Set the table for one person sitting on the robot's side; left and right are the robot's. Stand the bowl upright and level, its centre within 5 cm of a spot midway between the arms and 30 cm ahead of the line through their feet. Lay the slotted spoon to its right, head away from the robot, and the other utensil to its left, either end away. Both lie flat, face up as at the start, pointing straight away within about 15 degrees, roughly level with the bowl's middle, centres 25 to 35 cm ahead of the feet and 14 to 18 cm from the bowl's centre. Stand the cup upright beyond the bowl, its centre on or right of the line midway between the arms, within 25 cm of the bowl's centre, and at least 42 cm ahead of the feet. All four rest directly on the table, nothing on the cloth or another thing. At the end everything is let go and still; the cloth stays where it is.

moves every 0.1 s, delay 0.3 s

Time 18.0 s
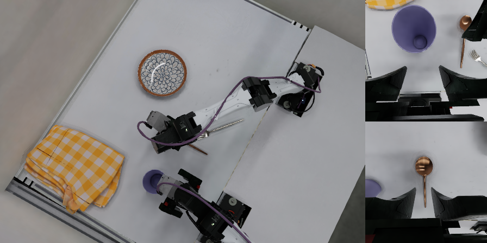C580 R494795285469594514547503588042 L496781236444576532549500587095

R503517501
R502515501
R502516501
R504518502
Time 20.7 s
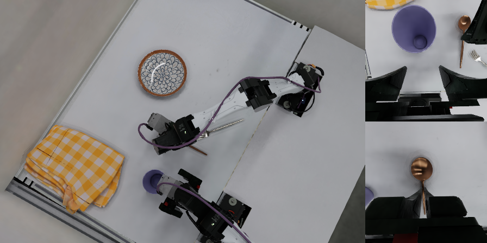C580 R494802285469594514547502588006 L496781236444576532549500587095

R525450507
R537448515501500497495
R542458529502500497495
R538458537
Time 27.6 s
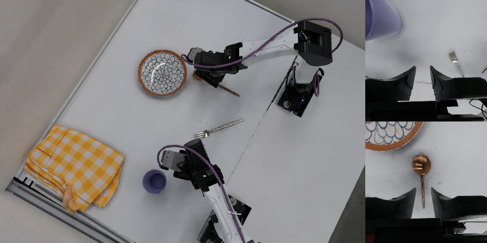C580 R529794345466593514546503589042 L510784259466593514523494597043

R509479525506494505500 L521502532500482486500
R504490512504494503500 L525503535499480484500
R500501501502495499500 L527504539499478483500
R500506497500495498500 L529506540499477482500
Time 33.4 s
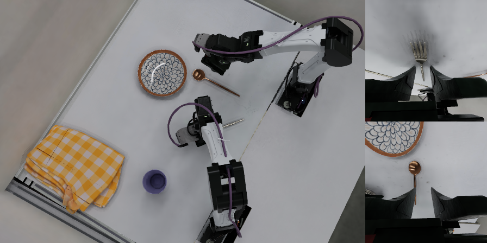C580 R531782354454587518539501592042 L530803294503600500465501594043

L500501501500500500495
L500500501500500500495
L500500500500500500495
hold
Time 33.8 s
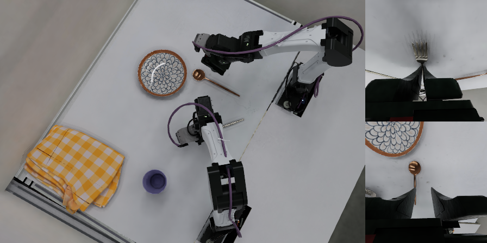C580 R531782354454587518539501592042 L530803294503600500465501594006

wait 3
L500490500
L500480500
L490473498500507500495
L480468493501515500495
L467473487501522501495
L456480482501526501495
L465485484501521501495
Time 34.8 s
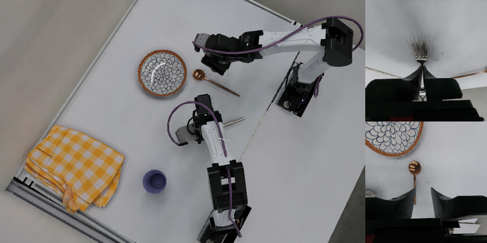C580 R531782354454587518539501592042 L530800295503600500467501594006

L465487485501524501495
L464490486501526501495
L470491489501522501495
L463494487501523501495
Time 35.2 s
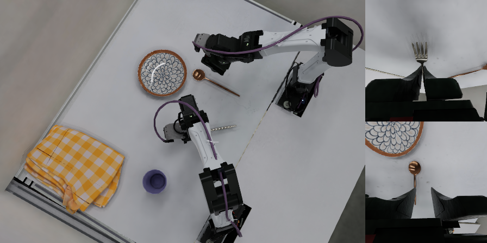C580 R531782354454587518539501592042 L519796291503600499483502599006

L462498483499525501495
L470500485499522500495
L465500484499523500495
L463500483499525500495
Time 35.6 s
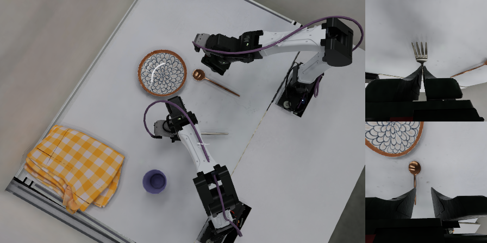C580 R531782354454587518539501592042 L510794289502600500503500600006

L470499487499521500495
L465499486499523500495
L465499485499524500495
L470499487499521500495
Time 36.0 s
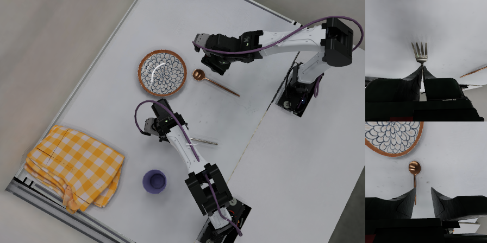C580 R531782354454587518539501592042 L500794285502600499522500598006

L471503486499517500495
L476506487499514500495
L478508489499512500495
L478508490500509500495
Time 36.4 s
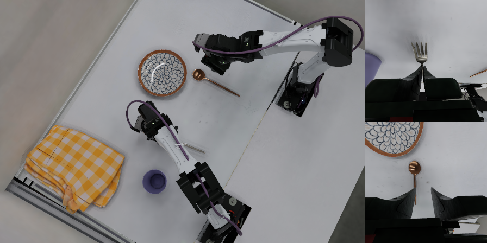C580 R531782354454587518539501592042 L490795283502600499538501592006

L480506492500507501495
L483504494501506501495
L487504498501505501495
L489506499502503502495
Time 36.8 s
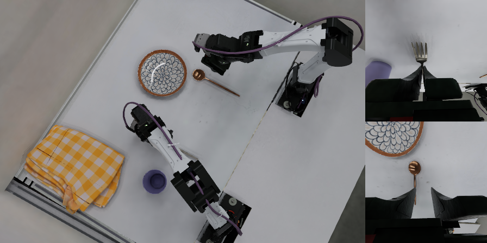C580 R531782354454587518539501592042 L486797279503600496547502588006

L490508500502502502495
L491510500
L493510498
L494509496
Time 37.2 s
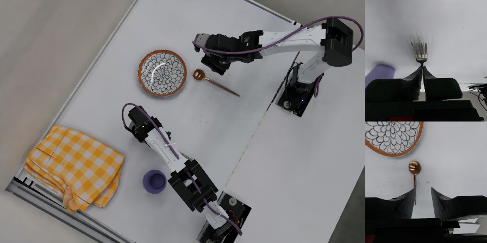C580 R531782354454587518539501592042 L484799279504600496550502587006

L496507495
L496506494
L497506493
L497506493
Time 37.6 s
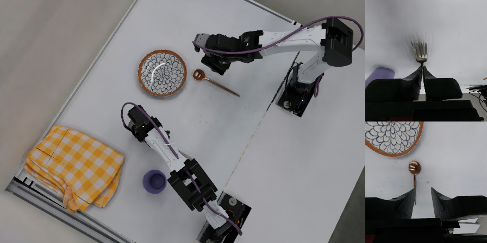C580 R531782354454587518539501592042 L483800280502600498550501586006

L497505494
L498503496
L499501499
hold
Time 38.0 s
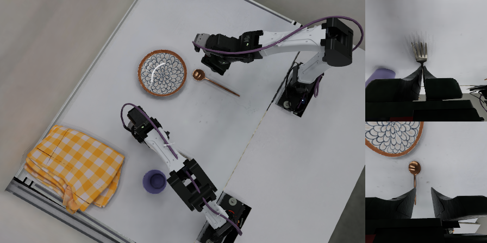C580 R531782354454587518539501592042 L482801279502600498550501586006

hold
hold
hold
R494501496506496498500 L500501500500500500537
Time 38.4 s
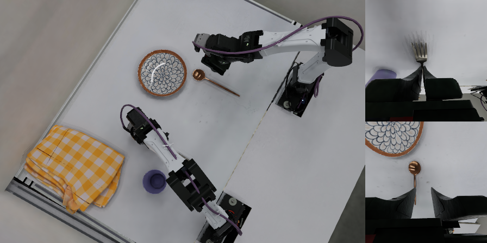C580 R531782354454587518539501592042 L482801278502600498551501586006

R489502491512492496500 L500503500500500500537
R484503486517488494500 L500503500500500500531
R479498487520486495500 L500502500
R476492492522486497500 L500492500
R475490494523486497500 L500482500
R476491495524486496500 L499468499501500502500
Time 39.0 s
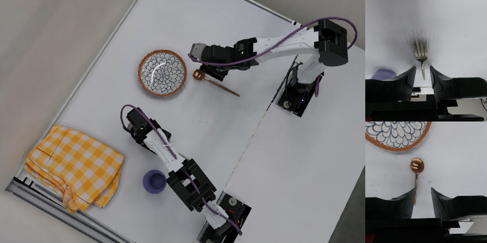C580 R530785349459588522530491595042 L482802278502600498551501586042

R476492494524486496500 L498455499502500504500
R479492495522487496500 L493443496506500509500
R481491497520489497500 L489433494509500514500
R482489498518490498500 L487431491511500517500
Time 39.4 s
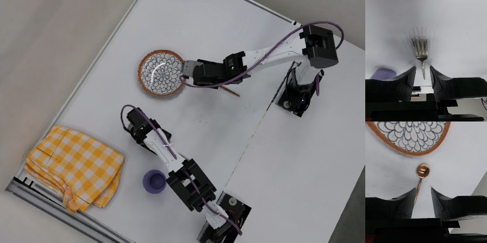C580 R524786344459585532514471595042 L482801277503600496551502586042

R482489498518491498500 L486436484510500517500
R482490497517491498500 L488445479507499515500
R482491496517491498500 L488451478506499515500
R482491495517490498500 L486455474506500515500
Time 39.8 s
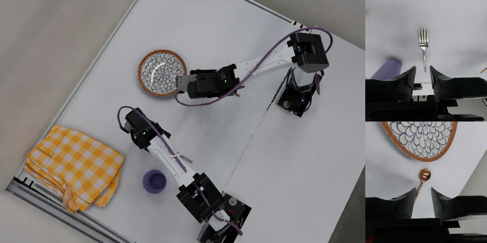C580 R520787341459581542500454589042 L480785277493600505551499586042

R482490495517490498500 L484456470507500516500
R481489494517490498500 L481456469508500517500
R480489494516490499500 L476460468509500518500
R479489494516490499500 L474463469509501519500
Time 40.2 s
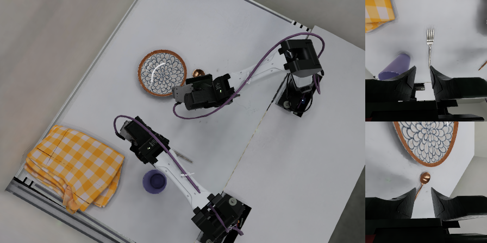C580 R517788339459577549488443581042 L477773270481597512550499586042

R479490494516490499500 L473467469509501519500
R477489493516491500500 L472470469510502519500
R477489491516490500500 L471472470511503519500
R478488492515491501500 L472473473511504519500
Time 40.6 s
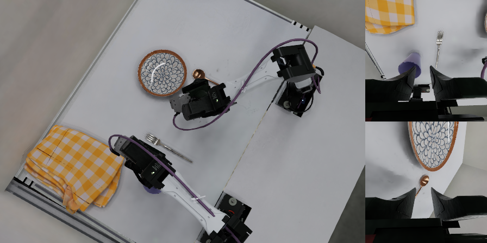C580 R514789336458572554476433570042 L472764259468593517549500587042

R481488494512493502500 L477476484509505516500
R481488494510495503500 L480478490508505513500
R480488494508497503500 L482481494507505511500
R480488492506497504500 L484483492506504509500
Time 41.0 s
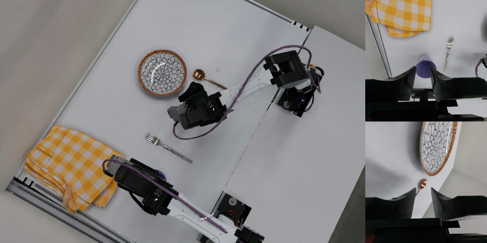C580 R511789333455567559466426558042 L466760246456587521546501589042

R482490493505498503500 L486483492506504509500
R485490494505498503500 L488482495505504508500
R486490495504498503500 L489482498505504508500
R487491496504499503500 L490483499505503508500
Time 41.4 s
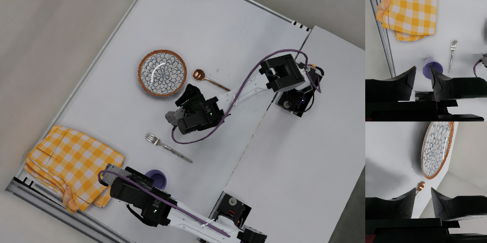C580 R507789331453564561463423552042 L461758241452585524547501588042

R488491496504499503500 L490482499505503508500
R487490495504499503500 L489482499505502508500
R488491496504499503500 L490482499505502508500
R490490497503499503500 L491482502505502508500
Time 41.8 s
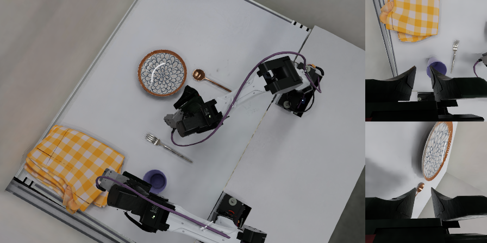C580 R506789330452563562461422549042 L460758238452584526549501587042

R491490499502500503500 L492482504505502508500
R492490499502500503500 L493482505505502508500
R492490500502500503500 L493483506504502508500
R492490500502500503500 L493483505504502508500
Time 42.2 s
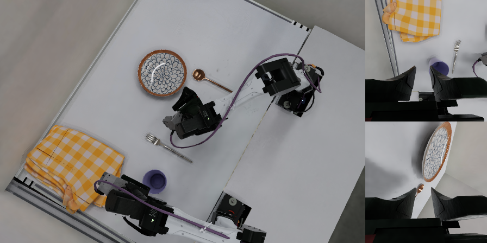C580 R504790329451562562460421547042 L459758236451583526548501587042

R493492500501500503500 L494483505504502507500
R495495500 L495485505504502506500
R497498500 L496489503503501504500
L496493502502500503500
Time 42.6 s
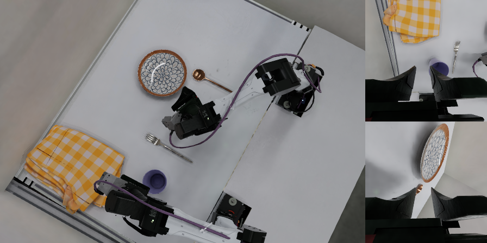C580 R503788329450560563461420546042 L458757236450582528549501587042

L497496501
L498498501
hold
hold
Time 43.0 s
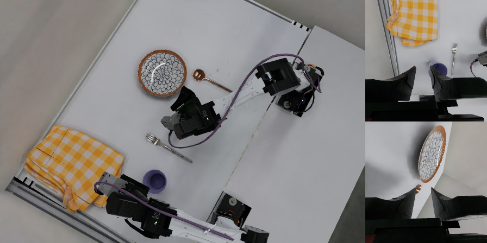C580 R502787329450559563462419545042 L457754237447579531550500586042

hold
R496509503
R492518507
R489525510
R488529513
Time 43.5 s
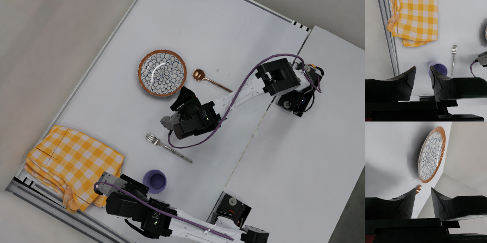C580 R502787328449559563462419546042 L457754237446579531550500586042

R487526518
R487523519
R491517514
R491514513
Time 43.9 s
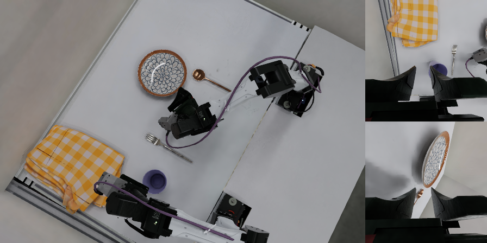C580 R499793330449558563463419545042 L457754237446579531550500586042

R492511511
R492511512498499498500
R492510509498498498500
R494509506497498498500
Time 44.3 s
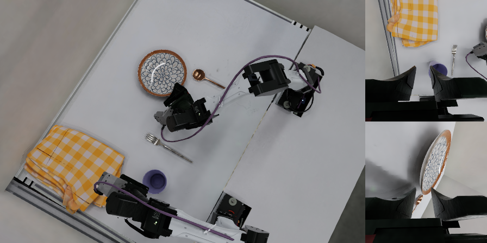C580 R495796335449557565464418544042 L457754237446579531550500586042

R493507505497498499500
R493506504496498500500
R493506503496498500500
R493507503496499499491
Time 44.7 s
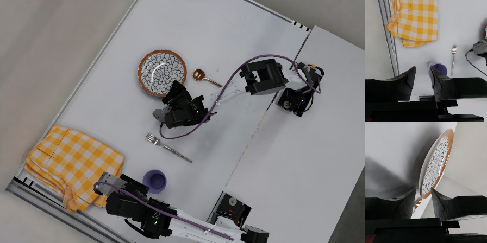C580 R494798338450557566463418543042 L457754237446579531550500587042

R494508504496499499491
R494508503496498499492
R496507503496498499500
R497506501496498499467
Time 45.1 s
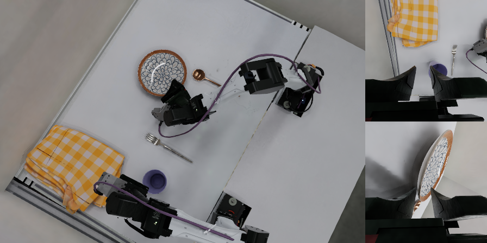C580 R492799339450556565463417543036 L457754237446578531550500587042

R498506500497498499468
R499505500497499499480
R499504500497499499491
R499504500497499499491
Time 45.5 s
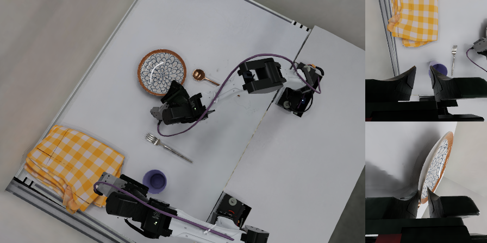C580 R491799340449557565463418544015 L457754237446578531550500587042

R499504500497499499491
R500504500
R500504499
R501503499
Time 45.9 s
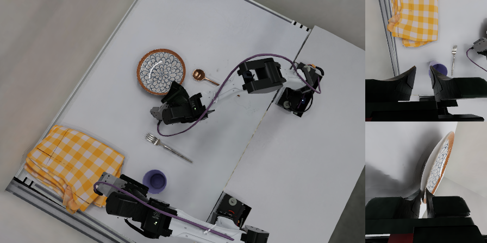C580 R491799340449557564463418544010 L457754237446578531550500587042

R501503499
R501503499
R501503499
R501503499
R501503499
R501503499
R501503499
R501503499
R501502499
R501502499
R501502499
R501501499
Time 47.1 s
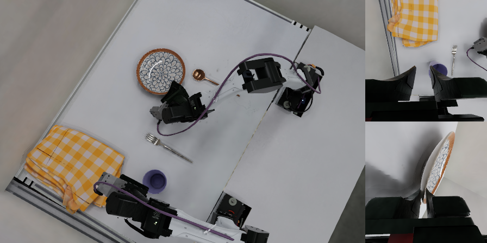C580 R491800341449558564463418544010 L457754237446578531550500587042

hold
hold
hold
hold
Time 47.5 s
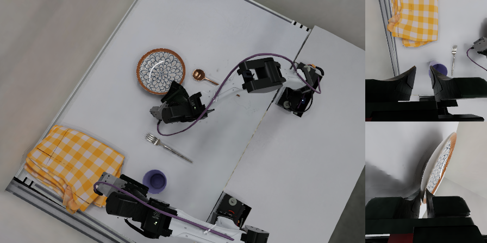C580 R491800341449558564463419545010 L457754237446578531550500587042

R501490500
R500480500
R501466498500499500491
R503454496501498501491
R515445482502495503491
R525438471504492505491
R531440464507491508491
R530442462509492511491
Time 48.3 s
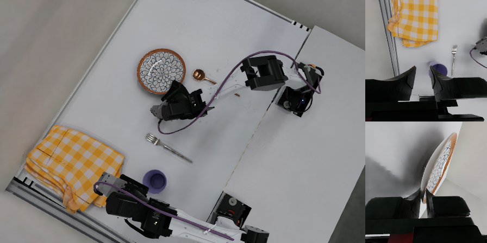C580 R492798340451565559457424548010 L457754237446578531550500587042

R523444467510494514491
R511449485510499516491
R511453489511500516491
R513455488511500517491
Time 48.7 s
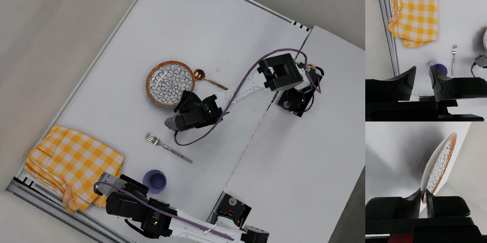C580 R503793327449572547444431546010 L457754237446578531550500587042

R519456481511499517491
R512454484511499518491
R510456483510499520491
R510460486510500521491
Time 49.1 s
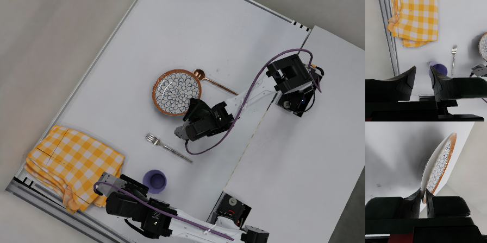C580 R511792320447573543440432542010 L457754237446578531550500587042

R514464483510499521491
R506462488510500521491
R503470487509501521491
R500477491508502521491
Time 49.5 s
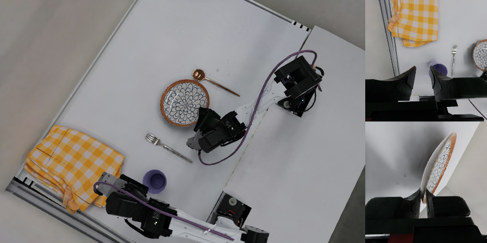C580 R519793311445574539436433538010 L457754237446578531550500587042

R500483493508503521491
R501487492509502519491
R498487494508502518491
R494491499508502516491
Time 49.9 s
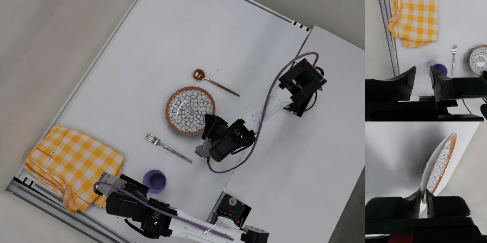C580 R524794305442572537437431535010 L457754237446578531550500587042

R491494503509503515491
R491496504509503514491
R491498504508502513491
R493499504508502512491
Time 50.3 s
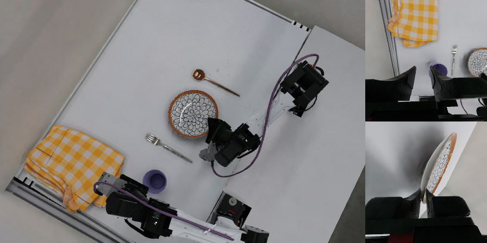C580 R526796302438570536439428535010 L457754237446578531550500587042

R494501504507502511491
R495503503507501509491
R496504503507501508491
R497502503507501507491
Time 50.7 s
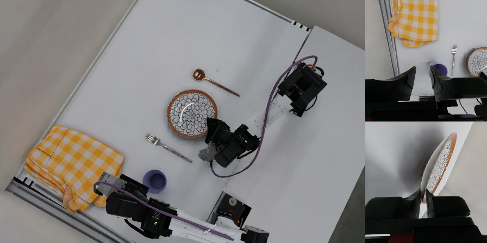C580 R525797302436566538443425534010 L457754237446578531550500587042

R497501503506501507491
R498500503506500506491
R498500503506500506491
R498500503506500506491
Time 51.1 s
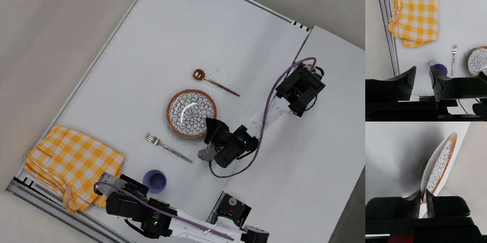C580 R525798302434564539445423534010 L457754237446578531550500587042

R498500503506500506491
R498499502506500505491
R498498502504501504491
R498496502503501503491
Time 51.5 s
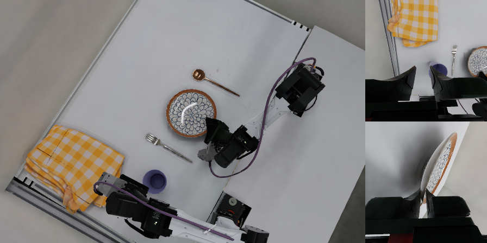C580 R525798303433563540446422533010 L457754237446578531550500587042

R499496501
R499495501
R499495501
R499495501
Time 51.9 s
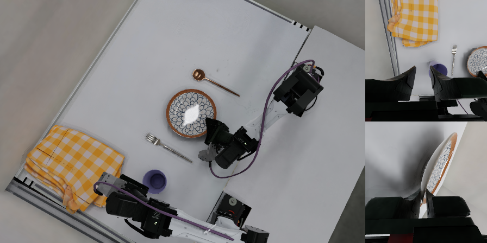C580 R524799303432560542448420530010 L457754237446578531550500587042

R499495501
R499496501
R499496501
R499496501
R499496501
R499496501
R499496501
R499496501
R499496501
R499496501
R499496501
R499496501
R499499501 L510501501500500500540
R499502501 L521502503500500500540
R499502501500500501535 L535505504500500499540
R499501500500500501535 L546512505499500498516
R498501499499500501530 L542518504499499496512
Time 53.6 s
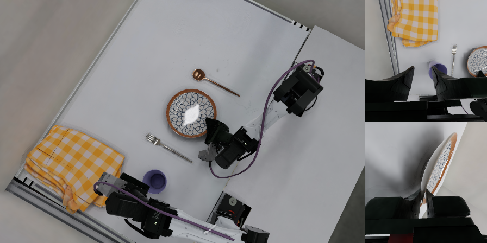C580 R525799303432560542448420530010 L457753237445578531550501587066

R499502498 L540525502498498495500
R500503496497499498500 L539530502498497495500
R500503496496498497500 L536531501498497495500
R507500492496498497500 L531537501499497496500
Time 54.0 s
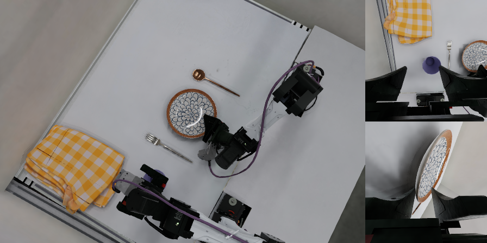C580 R524798304431556545451417528044 L469751239444576533552501585095

R513498488496498497500 L523542499499496497500
R515496487496498497500 L516544499498496496500
R521490484496498497500 L507531501499496498500
R524483484495500497500 L497514502500497500500
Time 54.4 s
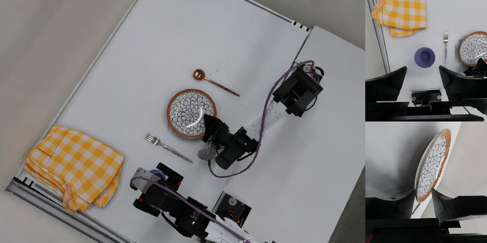C580 R525798303430556545451417527044 L482760240446577533553500585095

R527474482494501497500 L494507503501497502500
R528467482492502498500 L495507502
R526469497487507495500 L496508501
R524474513483512492500 L498509501
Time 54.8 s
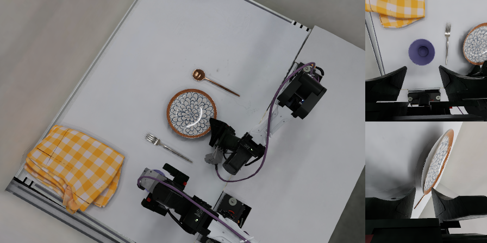C580 R531796300430556545450417525044 L485765240448579532552500586095

R519484528480515489500 L499508501
R517493533477516486500 L499505501
R516501536475517485500 L499502501
R519507537475516483500 L499502500
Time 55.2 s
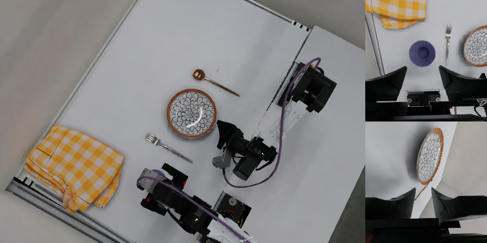C580 R537787297431558543453418534044 L484766240446578531550500586095

R522511534475514482500 L500502500
R521511531475513482500 L501503499
R521511529474513483500 L501502499
R521510527473513483500
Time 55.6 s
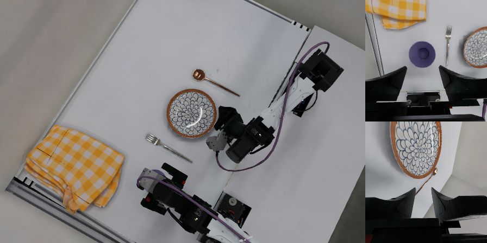C580 R537782309442569543458429556044 L483767240446578531550500587095

R522510525472512484500
R522509524472511484500
R522509522471511485500
R521508520471510485500
